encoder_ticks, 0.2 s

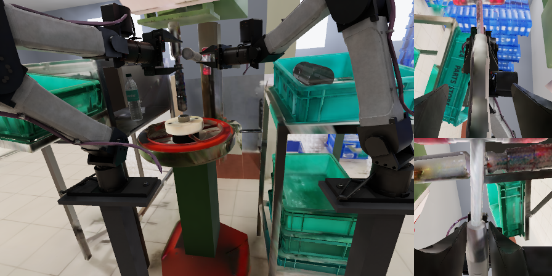R joints 38 109 80 28 -27 95, 373 120 301, 43 90 0, -8 3 -100, 25. L joints -9 43 40 -2 19 -88, 282 180 313, 88 -46 -10, 8 -5 100, 75. Camera -404 -5 277, 93 15 -34, 13 -99 -7
2483,3285,2964,2367,1746,3127,25,1950,2542,2500,2022,2262,1052,75

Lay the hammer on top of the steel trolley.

2483,3285,2964,2367,1746,3127,4,1950,2542,2499,2024,2262,1052,75
